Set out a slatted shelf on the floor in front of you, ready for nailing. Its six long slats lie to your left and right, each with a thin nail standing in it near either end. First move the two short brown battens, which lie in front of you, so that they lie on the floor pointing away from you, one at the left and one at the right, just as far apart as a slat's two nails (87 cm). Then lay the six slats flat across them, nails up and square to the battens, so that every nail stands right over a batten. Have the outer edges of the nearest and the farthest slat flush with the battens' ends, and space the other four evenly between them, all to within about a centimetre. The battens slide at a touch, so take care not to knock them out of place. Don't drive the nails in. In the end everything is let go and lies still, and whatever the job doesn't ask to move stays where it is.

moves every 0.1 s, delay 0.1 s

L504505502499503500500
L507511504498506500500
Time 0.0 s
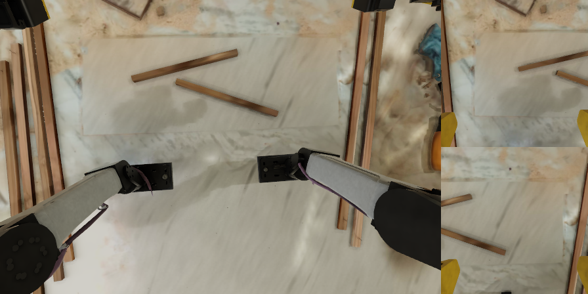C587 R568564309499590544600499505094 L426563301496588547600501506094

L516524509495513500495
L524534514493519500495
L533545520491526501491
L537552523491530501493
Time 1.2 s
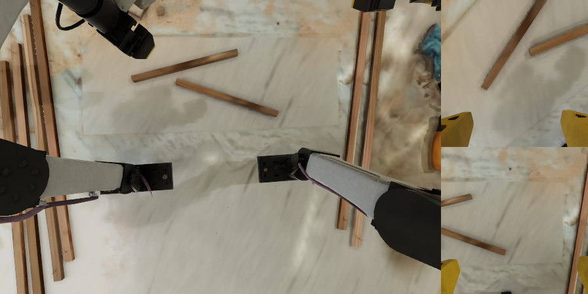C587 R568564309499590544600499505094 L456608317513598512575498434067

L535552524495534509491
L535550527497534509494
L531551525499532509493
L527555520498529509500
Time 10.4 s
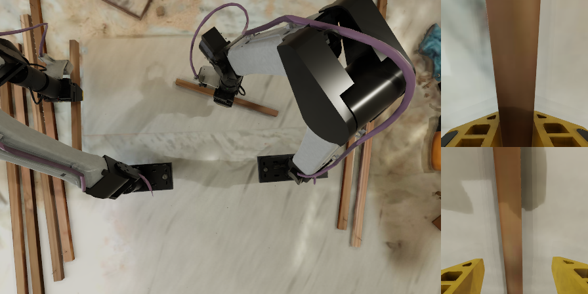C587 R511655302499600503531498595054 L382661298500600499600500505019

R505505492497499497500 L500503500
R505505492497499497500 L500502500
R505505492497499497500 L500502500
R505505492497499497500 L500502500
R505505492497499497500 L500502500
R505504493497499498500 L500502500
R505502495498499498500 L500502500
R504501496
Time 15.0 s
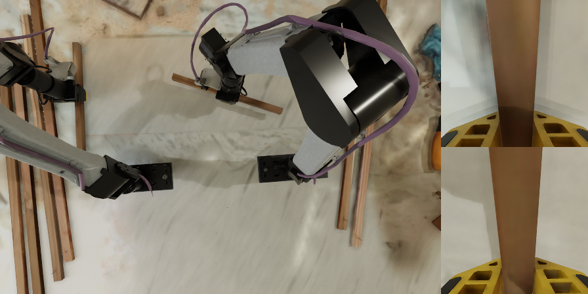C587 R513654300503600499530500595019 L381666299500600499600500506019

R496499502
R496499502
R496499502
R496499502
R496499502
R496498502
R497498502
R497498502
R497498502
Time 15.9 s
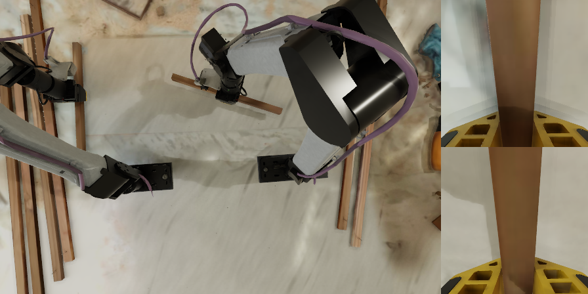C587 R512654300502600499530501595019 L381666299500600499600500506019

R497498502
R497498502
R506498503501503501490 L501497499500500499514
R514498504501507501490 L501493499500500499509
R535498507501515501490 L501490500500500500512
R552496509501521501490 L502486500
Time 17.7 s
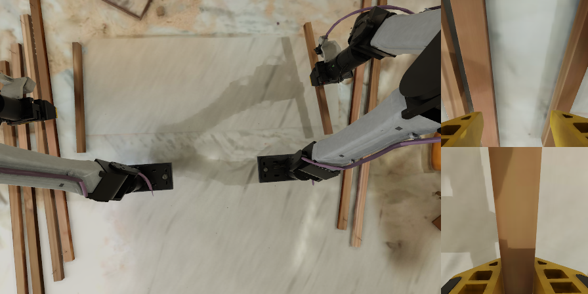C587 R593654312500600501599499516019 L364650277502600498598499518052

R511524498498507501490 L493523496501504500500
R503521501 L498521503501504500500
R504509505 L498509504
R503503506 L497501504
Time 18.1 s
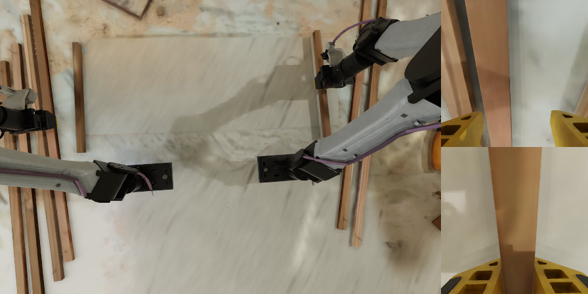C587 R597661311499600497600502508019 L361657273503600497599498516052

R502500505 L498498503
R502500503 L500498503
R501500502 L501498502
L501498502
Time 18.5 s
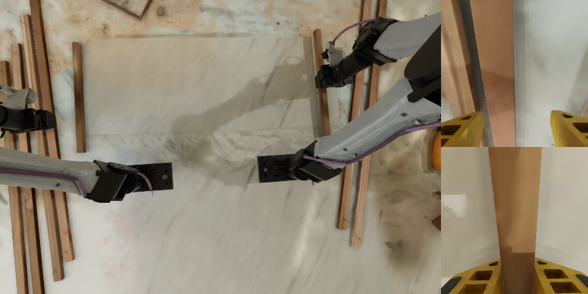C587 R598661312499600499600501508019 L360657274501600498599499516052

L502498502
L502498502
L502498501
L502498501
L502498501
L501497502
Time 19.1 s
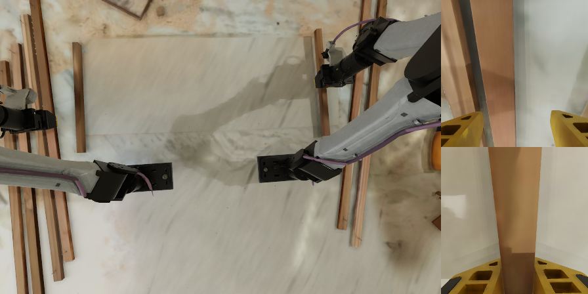C587 R598661312499600499600501507019 L360657274501600498599499516052

L501497502
R502503500 L500502502
R503507499499499499490 L499507501
R504510499 L497513501
R504511499 L496516501
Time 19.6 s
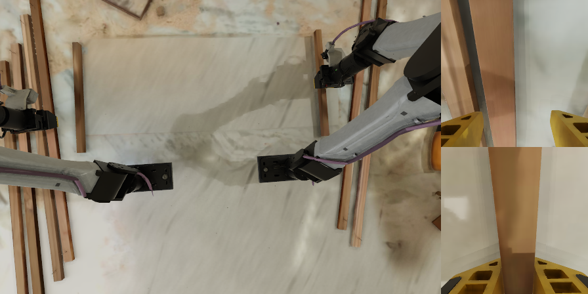C587 R598663312499600499600501506019 L360659274501600498599499516052

R504510500 L495515502
R505509501 L494513503
R505506500 L494511504
R504504500 L494513504
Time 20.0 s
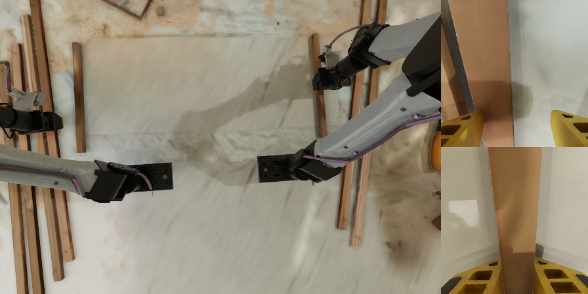C587 R597666311499600497600501506019 L361663274503600497599498515052

R504504500 L496513503
R504504500 L496512503
R503504500 L496512503
R504504500 L496512503
R504504500 L496512503
R504504500 L496512503
R504504500 L496512503
R504504500 L496512503
R504504500 L496512503
R504504500 L496512503
R503504500 L496512503
R504504500 L496512503
R504504500 L496512503
R504500500501499499514 L496506503
R504496500501499499509 L496499503
R504493500501499499512 L496483503
R505490500 L496467503
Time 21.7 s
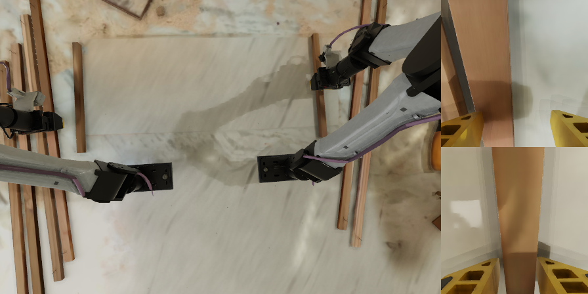C587 R597666311498600498600502506029 L361663274503600497599498515052

R504485500500498498524 L495456505
R503480500500498498522 L495446506503500502500
R504472500500498498511 L493464507503500503500
R504466501501498498500 L495488505503500502500
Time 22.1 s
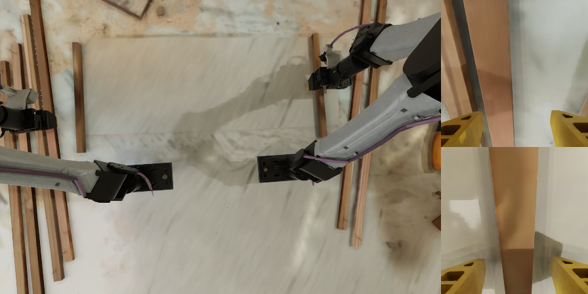C587 R597664311498600498600502506052 L360656274503600497599498515052

R513453497501500498500 L499504503
R520443492500501498500 L500509502
R545454479499506498500 L501509502
R564469468499509499500 L501505502
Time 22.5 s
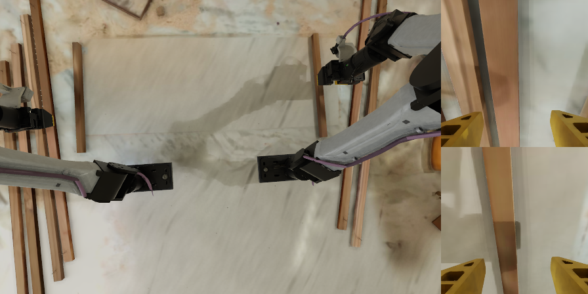C587 R602652312500600500600500503052 L359656274501600498599499515052

R574487458497511500500 L500501503
R573496456496510501500 L500499503
R548514470496504502500 L501499502
R526528480496500502500 L501499502
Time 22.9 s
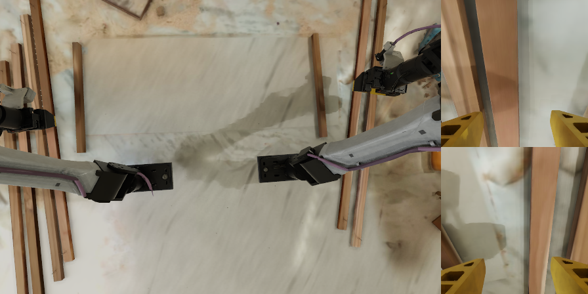C587 R628647301502600502599499484052 L359657275501600498599499515052

R504530490497496502500 L501499502
R500524497498495501500 L501499502
R501512499500496499500 L502499502
R501506499500497499500 L502499502
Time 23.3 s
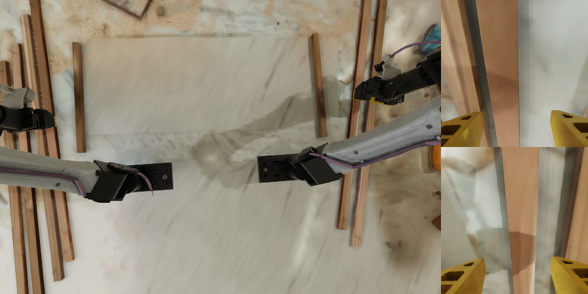C587 R632655297499600499599501483052 L359657275501600498599499515052

R500503498 L502499502
R498503497 L501499502
R497503496498497500500 L501498502
R497503496498497501500 L501498502
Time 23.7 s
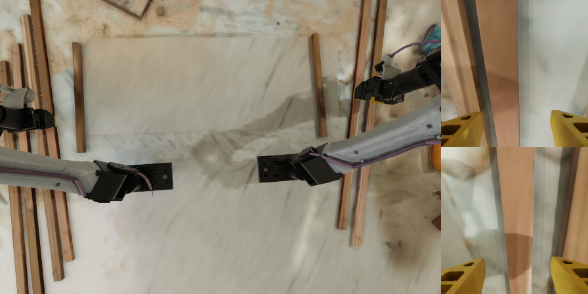C587 R632656298500600500599500484052 L359657275501600498599499515052

R497503495498497501500 L501499502
R497503495 L501498502
R497503496498498501500 L501498502
R496503496 L501498502
R497503496 L501498503
R497503495 L502498502
R497503495 L501499502
R497503496 L501504502
R496503496 L500509502
R497503496 L499514501
R497503496 L499518501
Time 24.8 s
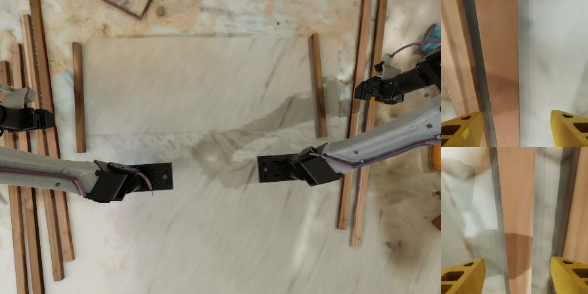C587 R632656298500600500599500484052 L359658275501600499599499515052

R497503496 L499518501
R497503496 L499516501
R497503496 L499514501
R497502496 L498514502
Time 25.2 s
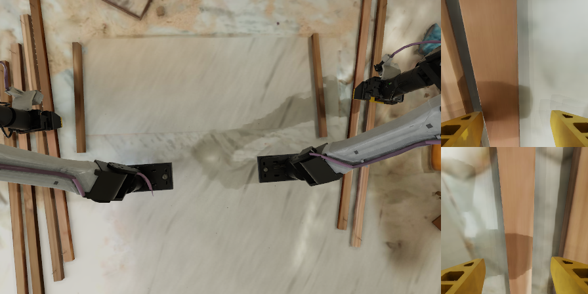C587 R632656298500600500599500484052 L359664275502600498599498514052

R497502496 L498509502
R498501496 L499506501
R498501496 L499502501
R498501496 L499502501
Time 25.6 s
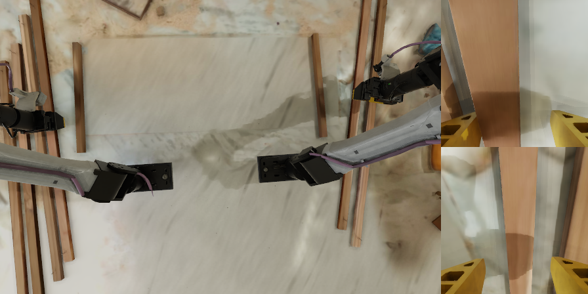C587 R632656298500600500599500485052 L359666275502600499599499514052

R498501497
R497501497
R498501497
R498501496
R498501496
R498501497
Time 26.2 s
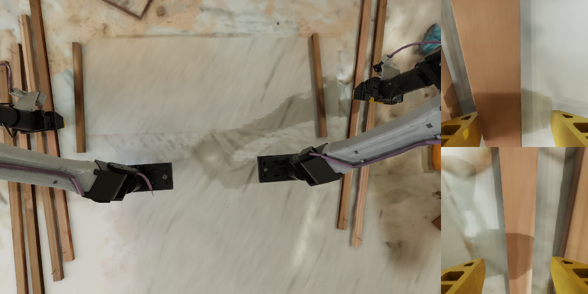C587 R632656298500600500599500485052 L359666275501600499599499514052

R498501497
R498501497
R498501496
R498501497 L500500499500499500460
R498501497 L500500499500499500460
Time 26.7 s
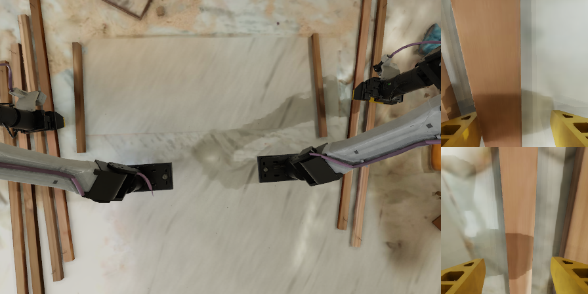C587 R632656298500600500599500485052 L358666275501600500599499515043

R498501497 L502500499499499499466
R498501497 L503500499499500499474
R498501497 L503500499499500499474
R498501497 L503500499499500499474
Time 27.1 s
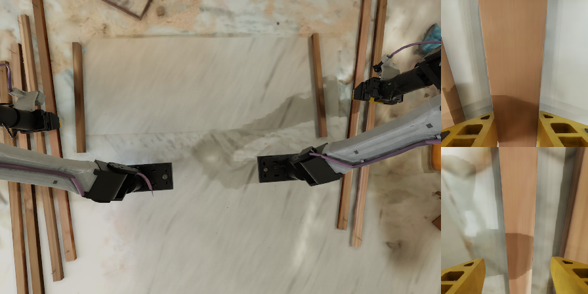C587 R632656298500600500599500486052 L358666275501600500599499515027

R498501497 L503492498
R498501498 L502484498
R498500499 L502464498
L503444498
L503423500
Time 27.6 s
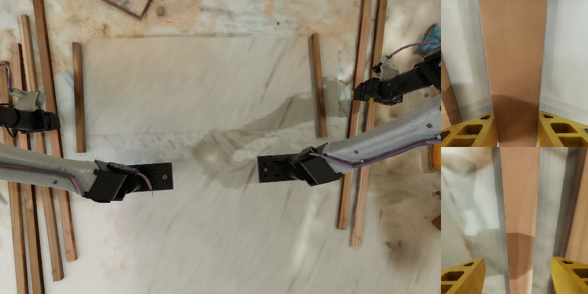C587 R632657297500600499599500486052 L360665275503600500599497515027

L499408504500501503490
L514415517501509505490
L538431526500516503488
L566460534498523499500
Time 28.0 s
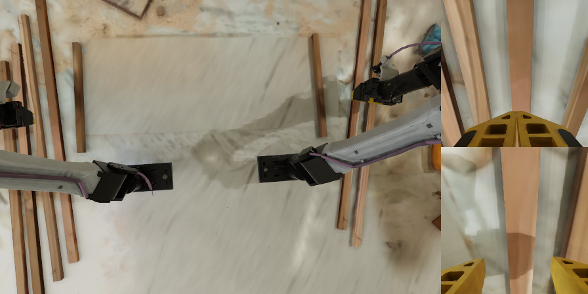C587 R632657297499600499599500486052 L360644277500600502599500512000

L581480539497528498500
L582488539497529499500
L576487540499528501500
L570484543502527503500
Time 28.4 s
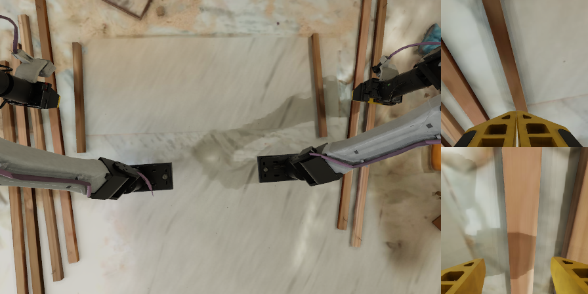C587 R632657297499600499599501486052 L386640290504600498598495482000

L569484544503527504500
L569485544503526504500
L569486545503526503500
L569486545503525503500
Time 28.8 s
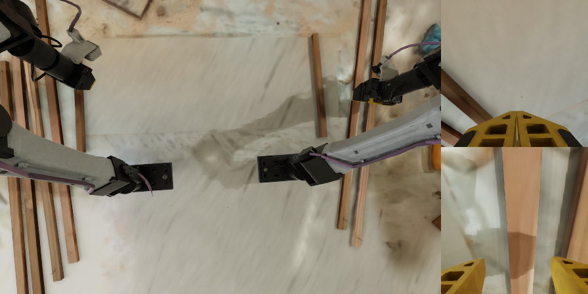C587 R632657297499600499599501486052 L410639304503600496586496450000

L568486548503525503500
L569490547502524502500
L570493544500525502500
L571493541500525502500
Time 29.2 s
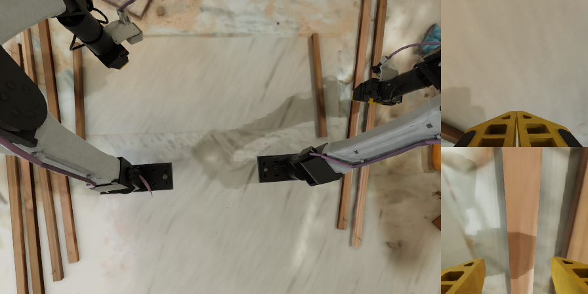C587 R632657297499600499599501486052 L434638320501600500567499426000

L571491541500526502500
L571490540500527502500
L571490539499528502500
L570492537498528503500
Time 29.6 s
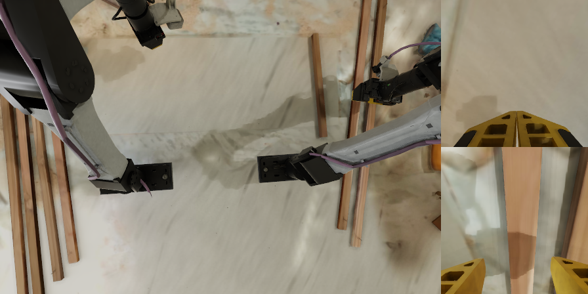C587 R632657297499600499599501486052 L458638336502600501543500410000

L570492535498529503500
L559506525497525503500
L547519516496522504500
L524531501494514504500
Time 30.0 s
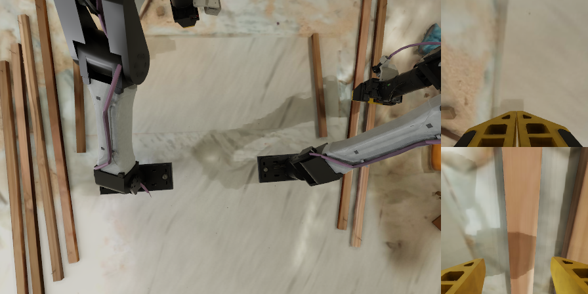C587 R632657297499600499599501486052 L482640351503600504516503401000

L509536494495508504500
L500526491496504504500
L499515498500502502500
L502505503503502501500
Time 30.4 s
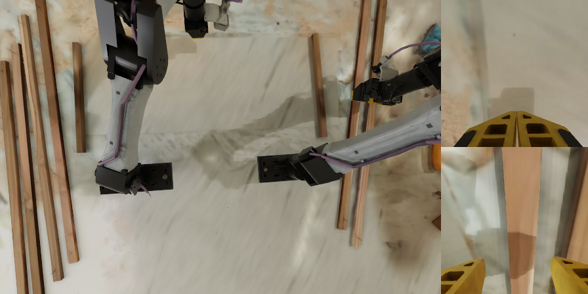C587 R632657297499600499599501486052 L486652350500600497507497400000

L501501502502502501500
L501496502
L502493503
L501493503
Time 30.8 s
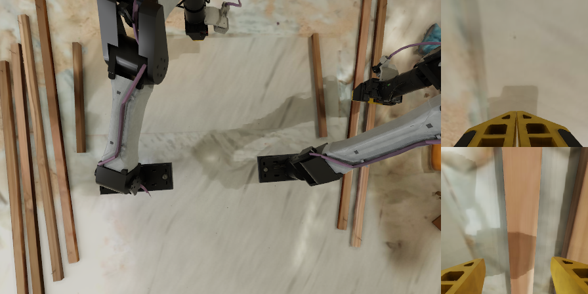C587 R632657297499600499599501486052 L486654350500600497506497400000

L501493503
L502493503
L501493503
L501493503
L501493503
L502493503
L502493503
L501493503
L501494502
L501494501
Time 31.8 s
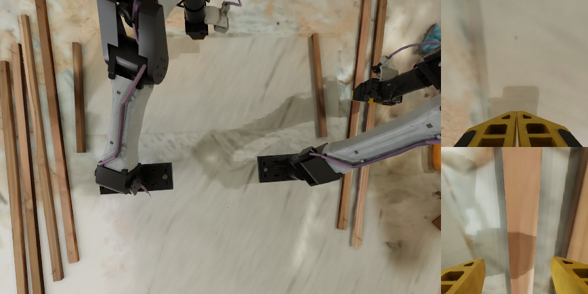C587 R632657297499600499599501486052 L487654350501600498506498400000

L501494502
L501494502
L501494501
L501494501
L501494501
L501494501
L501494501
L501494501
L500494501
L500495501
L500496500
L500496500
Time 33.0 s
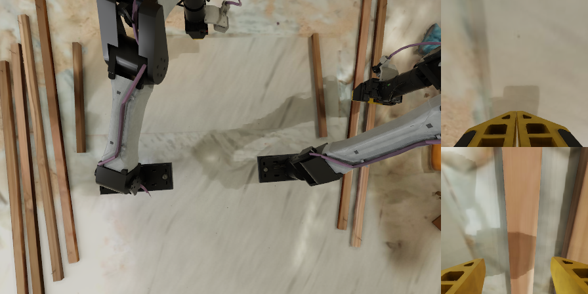C587 R632657297499600499599501486052 L486654350500600498506498400000

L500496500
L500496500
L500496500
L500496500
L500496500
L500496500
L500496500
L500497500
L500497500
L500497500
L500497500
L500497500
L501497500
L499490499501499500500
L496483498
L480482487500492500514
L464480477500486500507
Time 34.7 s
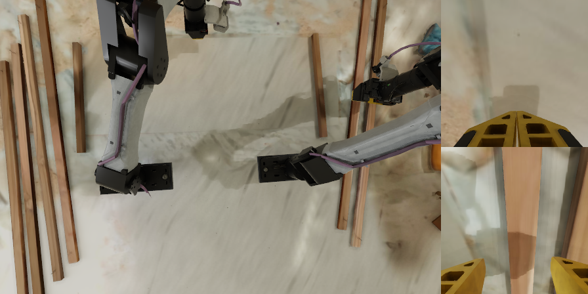C587 R632657297499600499599501486052 L486654350499600498506498400001

L445478469502478500506
L435477475508472499500
L431480477510469499507
L433485478511469499507
